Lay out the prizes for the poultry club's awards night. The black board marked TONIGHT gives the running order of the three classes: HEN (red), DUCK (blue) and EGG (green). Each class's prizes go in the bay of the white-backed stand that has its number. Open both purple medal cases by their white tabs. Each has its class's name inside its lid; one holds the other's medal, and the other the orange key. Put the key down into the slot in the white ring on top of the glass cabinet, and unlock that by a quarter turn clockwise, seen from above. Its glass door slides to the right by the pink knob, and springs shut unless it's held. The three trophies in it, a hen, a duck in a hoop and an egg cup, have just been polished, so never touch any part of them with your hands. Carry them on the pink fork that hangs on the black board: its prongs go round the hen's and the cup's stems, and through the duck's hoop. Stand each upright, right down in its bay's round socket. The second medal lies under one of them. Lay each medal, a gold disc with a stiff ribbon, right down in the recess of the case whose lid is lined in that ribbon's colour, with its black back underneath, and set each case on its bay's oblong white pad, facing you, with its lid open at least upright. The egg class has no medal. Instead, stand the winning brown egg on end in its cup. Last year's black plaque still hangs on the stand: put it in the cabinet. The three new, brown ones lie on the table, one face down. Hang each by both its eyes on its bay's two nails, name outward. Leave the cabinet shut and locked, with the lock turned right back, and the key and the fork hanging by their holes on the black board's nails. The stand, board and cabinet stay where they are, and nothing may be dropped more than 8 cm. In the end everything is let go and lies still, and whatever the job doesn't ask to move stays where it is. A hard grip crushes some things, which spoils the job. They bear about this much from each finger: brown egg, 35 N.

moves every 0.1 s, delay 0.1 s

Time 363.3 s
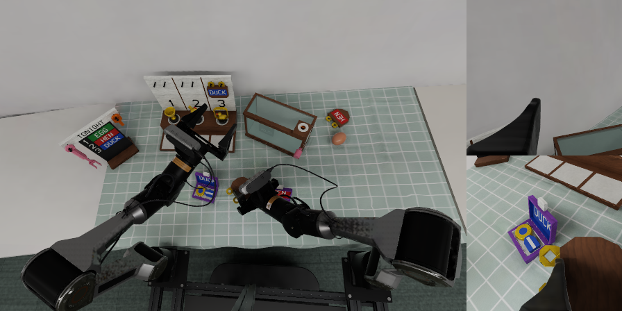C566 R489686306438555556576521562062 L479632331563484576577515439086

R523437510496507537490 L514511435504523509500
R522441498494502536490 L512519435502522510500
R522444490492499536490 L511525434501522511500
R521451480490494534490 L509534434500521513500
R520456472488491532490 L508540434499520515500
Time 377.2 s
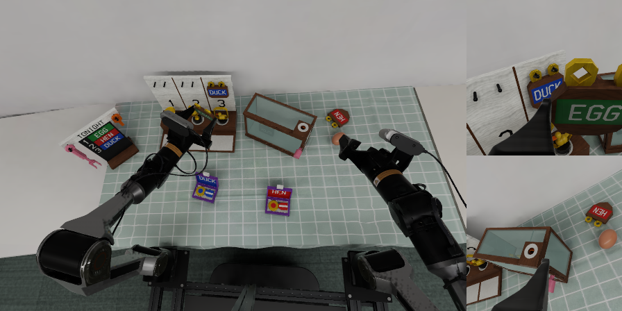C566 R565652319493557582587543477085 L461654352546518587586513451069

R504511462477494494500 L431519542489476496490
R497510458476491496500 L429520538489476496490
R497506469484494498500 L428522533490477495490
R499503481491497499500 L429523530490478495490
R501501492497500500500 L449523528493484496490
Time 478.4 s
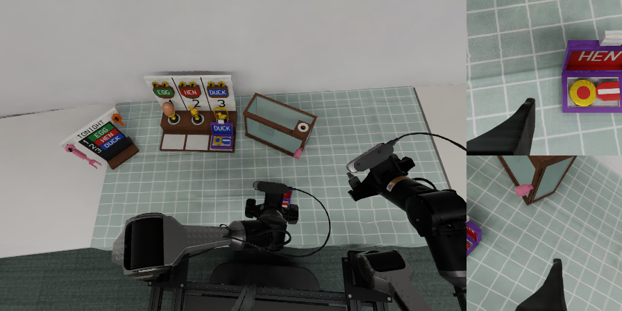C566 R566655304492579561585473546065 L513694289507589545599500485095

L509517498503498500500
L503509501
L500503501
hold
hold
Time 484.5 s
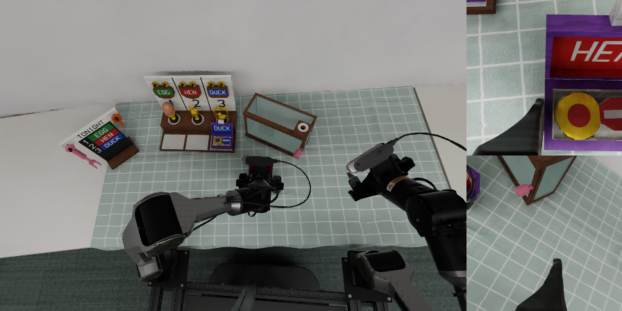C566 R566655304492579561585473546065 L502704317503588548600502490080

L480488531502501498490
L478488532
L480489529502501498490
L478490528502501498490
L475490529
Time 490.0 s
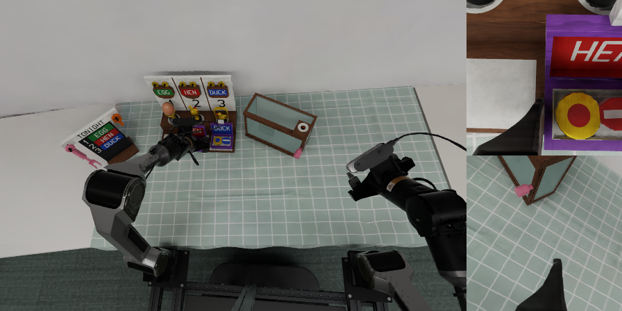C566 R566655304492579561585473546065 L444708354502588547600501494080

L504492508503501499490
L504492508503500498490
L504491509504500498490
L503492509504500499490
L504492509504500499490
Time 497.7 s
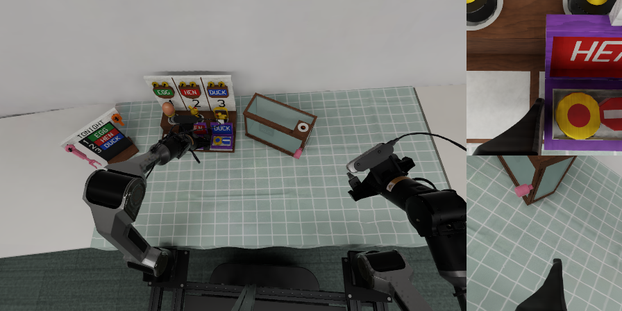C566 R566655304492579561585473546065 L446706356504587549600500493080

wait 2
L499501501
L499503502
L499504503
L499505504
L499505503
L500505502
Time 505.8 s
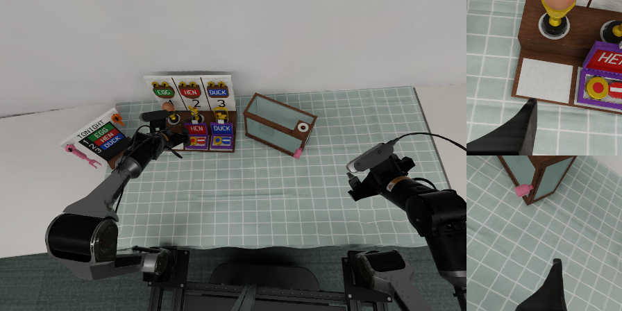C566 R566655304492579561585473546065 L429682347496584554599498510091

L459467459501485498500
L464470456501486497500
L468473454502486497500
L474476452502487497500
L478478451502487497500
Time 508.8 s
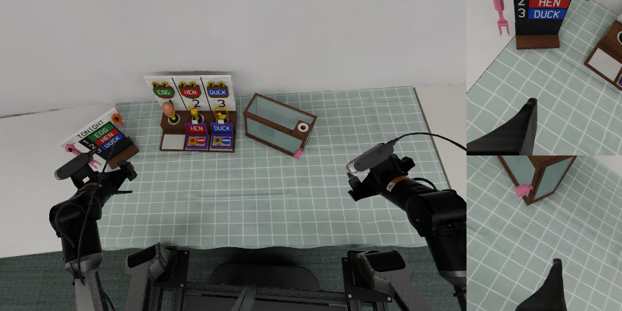C566 R566655304492579561585473546065 L404655305479578558585485551091

hold
hold
hold
hold
hold
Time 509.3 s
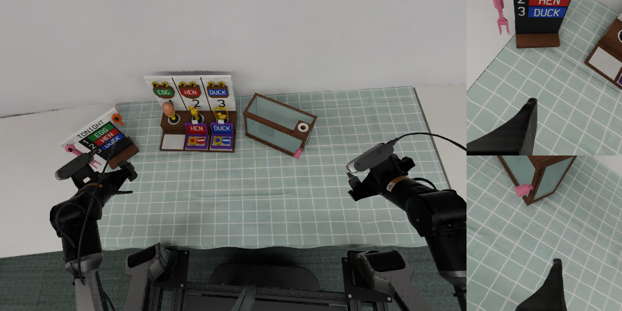C566 R566655304492579561585473546065 L404655305479579558585485551091

done
